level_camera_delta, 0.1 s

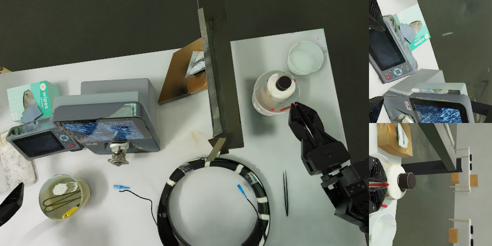R 226 684 137, -33 26 91, 94 3 34, 5. L -455 632 -21, 29 59 76, 93 0 -36, 92. Camera 840, -7 99 15, 100 7 0

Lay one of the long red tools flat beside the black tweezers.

R502435498501500501495
